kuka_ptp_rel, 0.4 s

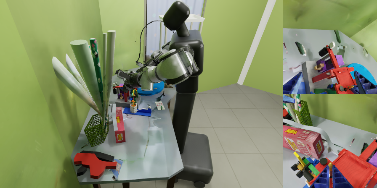R joints -32 -50 56 -137 -6 45 -40, 344 38 224, 59 70 -41, 73 -68 -11, 7. L joints -68 107 -92 -143 -34 20 -69, 379 173 298, 72 -53 -44, -21 -78 59, 82. Camera 58 1124 886, 17 -81 -57, -98 -20 0

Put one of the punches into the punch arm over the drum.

R: PTP_REL {A1 0.97, A2 0.36, A3 0.44, A4 1.01, A5 1.20, A6 -1.19, A7 -0.18}
R: GRIP(0.0)
L: GRIP(82.2)
